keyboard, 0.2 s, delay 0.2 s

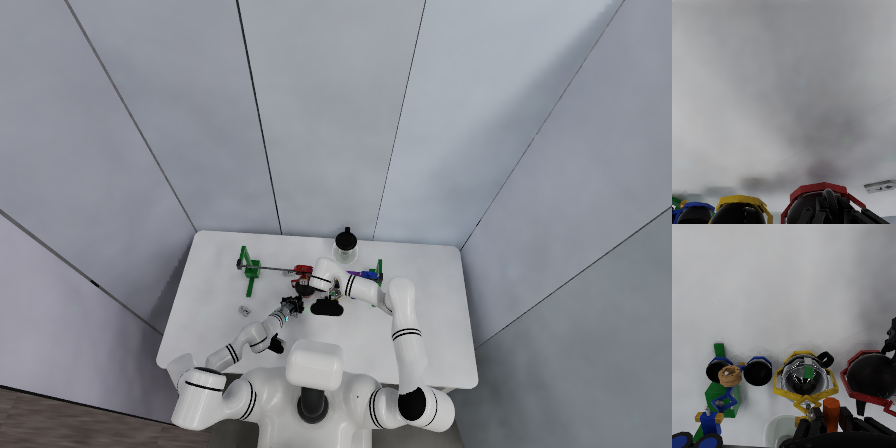R 9 1211 521, 7 94 33, -100 5 7, 18. L -111 1337 512, 29 70 65, -91 -1 42, 8. Camera 1409, 2 84 54, 100 -3 0

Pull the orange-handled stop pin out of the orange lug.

R> s2 x18 L> w1 i1 z13
